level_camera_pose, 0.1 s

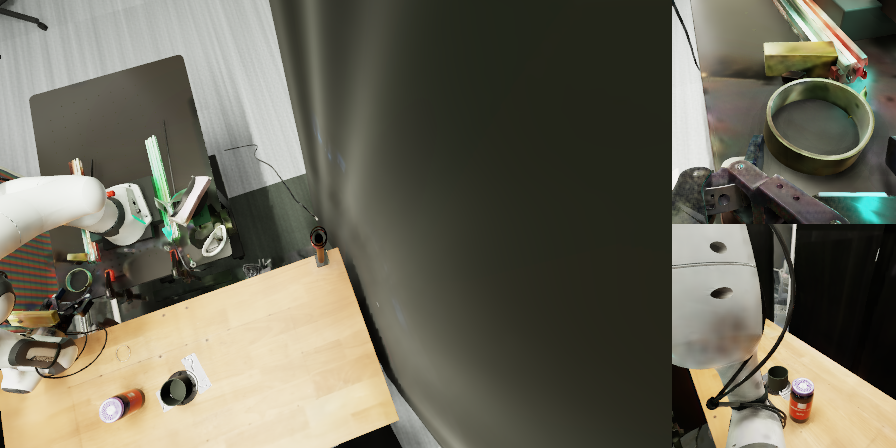R -902 1255 83, -1 51 86, 100 0 1, 87. Camera 1258, 0 97 24, 100 0 0
R274814271499551586600500501087

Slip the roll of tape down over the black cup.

R274815274499552585600500502088
